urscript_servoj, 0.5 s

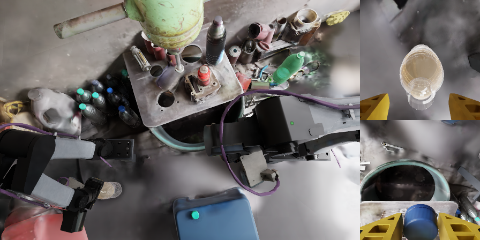R joints 98 86 94 -89 2 -109, -34 -89 250, 1 17 -99, -46 88 14, 29. L joints 171 97 24 -18 16 102, -163 430 -63, 8 26 -96, 93 -35 -2, 53. Camera -126 -9 812, 29 10 -95, 2 -100 -9
servoj([1.7149, 1.4985, 1.6470, -1.5565, 0.0315, -1.9060]) # right
rq_move(175) # right
servoj([2.9859, 1.6972, 0.4114, -0.3214, 0.2720, 1.7859]) # left
rq_move(110) # left

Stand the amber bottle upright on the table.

rq_move(205) # right
servoj([2.9807, 1.7528, 0.3938, -0.2456, 0.2750, 1.7897]) # left
rq_move(111) # left
